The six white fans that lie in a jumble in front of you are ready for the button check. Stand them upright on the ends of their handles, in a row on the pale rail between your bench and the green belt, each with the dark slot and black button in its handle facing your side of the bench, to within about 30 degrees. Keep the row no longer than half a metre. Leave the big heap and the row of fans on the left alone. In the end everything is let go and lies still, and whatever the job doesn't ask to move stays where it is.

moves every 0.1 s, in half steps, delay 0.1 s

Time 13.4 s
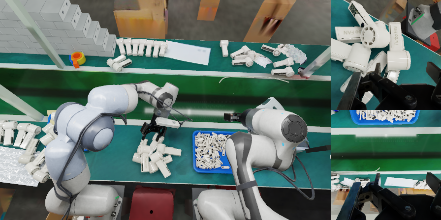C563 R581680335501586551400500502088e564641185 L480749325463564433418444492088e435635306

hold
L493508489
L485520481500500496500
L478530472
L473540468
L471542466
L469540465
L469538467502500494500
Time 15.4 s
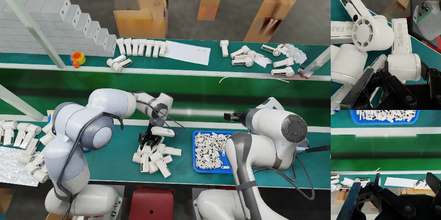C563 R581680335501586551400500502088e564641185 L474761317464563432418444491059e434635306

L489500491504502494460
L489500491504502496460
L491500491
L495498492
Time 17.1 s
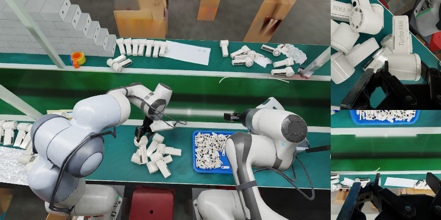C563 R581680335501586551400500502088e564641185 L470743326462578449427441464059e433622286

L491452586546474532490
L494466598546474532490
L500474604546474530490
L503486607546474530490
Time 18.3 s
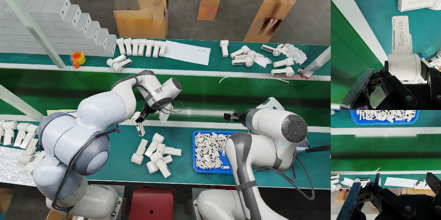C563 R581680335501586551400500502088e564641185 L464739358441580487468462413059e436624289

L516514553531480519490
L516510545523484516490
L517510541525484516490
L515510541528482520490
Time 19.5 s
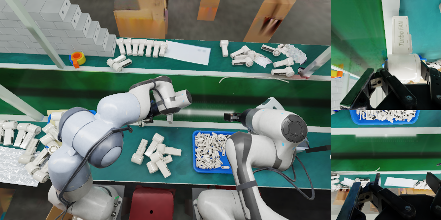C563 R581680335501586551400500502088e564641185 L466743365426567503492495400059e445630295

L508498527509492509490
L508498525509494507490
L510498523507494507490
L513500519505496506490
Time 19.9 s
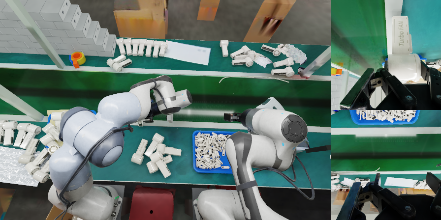C563 R581680335501586551400500502088e564641185 L465743366425566503493497400059e445631296

L515500517504496504490
L511500513
L507498511
L502496506
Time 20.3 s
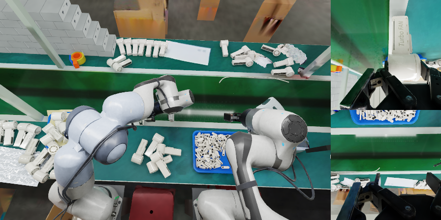C563 R581680335501586551400500502088e564641185 L467743368423563503495499400059e447633298

L498494502
L496494498
L496496496
L496496496
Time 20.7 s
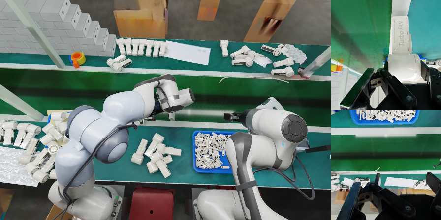C563 R581680335501586551400500502088e564641185 L468743369423564503496499400059e448634299

L496496496
L496496496
L496496496
L496496496
L496496496
L496496494
L496498494
L496498494
L498500496
hold
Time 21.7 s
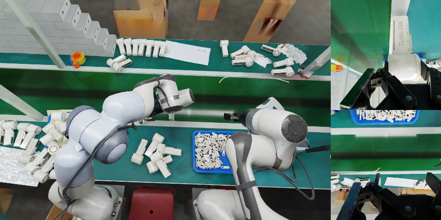C563 R581680335501586551400500502088e564641185 L467743368423563503496499400059e447633298

hold
L502504500
L502504500
L506508504506500496490
L507512509510500495490
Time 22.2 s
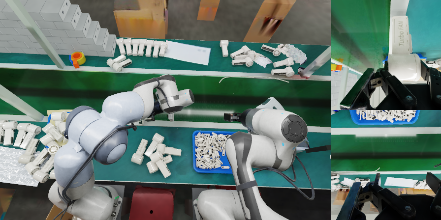C563 R581680335501586551400500502088e564641185 L467742368423563503496499400059e447633298

L505518506510500495490
L500522506510498497490
L498526506510498499490
L496526506508498501490
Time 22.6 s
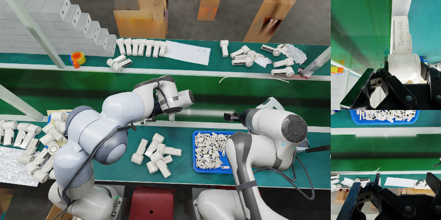C563 R581680335501586551400500502088e564641185 L468744368425565505494501400059e447633298

L495520508508498503490
L497514510508498503490e514506501
L499512510508498503490e514506501
L499512510508498503490
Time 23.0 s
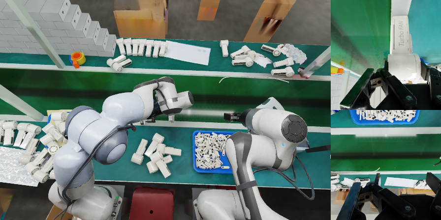C563 R581680335501586551400500502088e564641185 L468746368425566505494501400059e447633298

L501512510508498501490
L499512510506496500490
L499512508506496500516
L499512508506496500516
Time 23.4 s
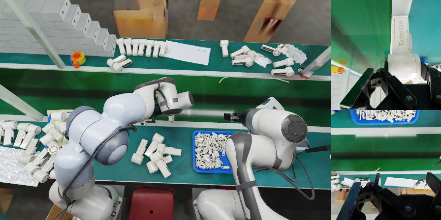C563 R581680335501586551400500502088e564641185 L468746368424565506494502400059e448633297

L501512508506498498516
L502512506504498500513
L502508500
L504504498
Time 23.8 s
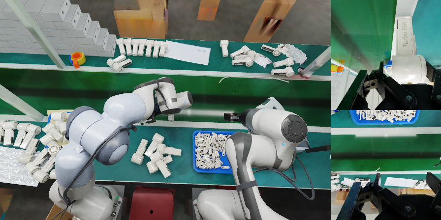C563 R581680335501586551400500502088e564641185 L467747369425566506496505400075e448633297

L506502498
L504498500
L502496500
L500494502
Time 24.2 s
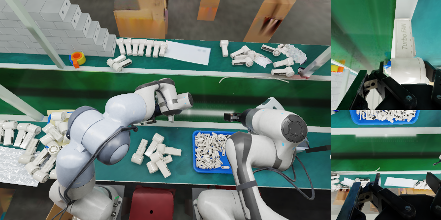C563 R581680335501586551400500502088e564641185 L468748369424565507495505400075e449634298

L500494502
L510484501498500500510
L520476500498500500510
L534462497498500500510
L545452494
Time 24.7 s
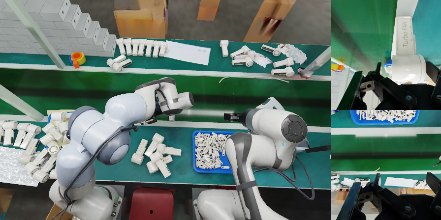C563 R581680335501586551400500502088e564641185 L468747369424564507496506400084e449634298

L553442490
L557438487494500496500
L556442482491504489500
L552446478485510483500e497474462
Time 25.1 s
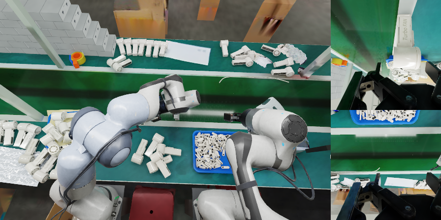C563 R581680335501586551400500502088e564641185 L476738370423563509495508400085e451633296

L543454469480518472500e474454444
L533458461479524464500
L522466452477530456500
L507474440478532454500
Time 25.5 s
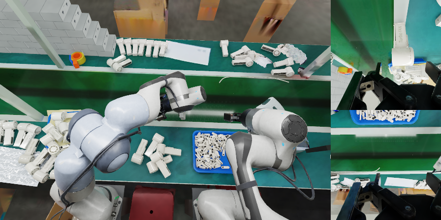C563 R581680335501586551400500502088e564641185 L485733368432572511488503401085e450630291

L494486427478534454500
L487494417480534454500
L483502408482534454500
L480508404482534454500
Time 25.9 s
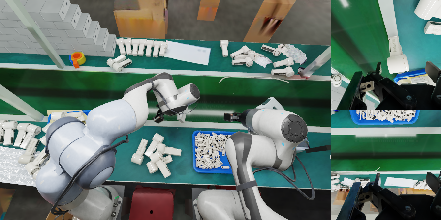C563 R581680335501586551400500502088e564641185 L488731361451586512472497404085e441621280

L476512400483534457500
L474514400483534457500
L472518399486534455500
L470520403486534455500
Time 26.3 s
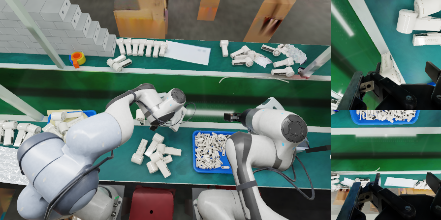C563 R581680335501586551400500502088e564641185 L488735349472596508456495411085e434616267

L467520407488532455500
L467520409490532455500
L471518411490532453500
L473518412490532453500
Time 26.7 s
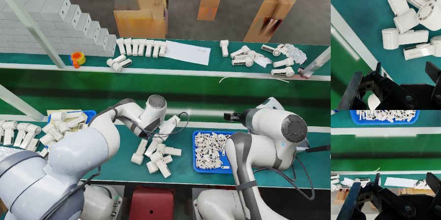C563 R581680335501586551400500502088e564641185 L486739338492600502443497418085e428614256

L475516418490530453500
L476516422492530453500
L480512430492530453500
L483510436492528455500
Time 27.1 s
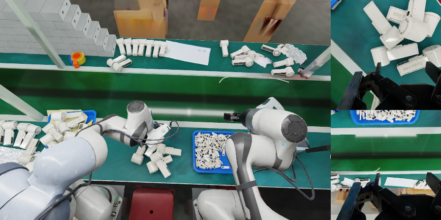C563 R581680335501586551400500502088e564641185 L484744325515598490429504430085e420613250

L488504455495520463500
L491500461497518466500
L495498465497516466500
L495496465495516467500
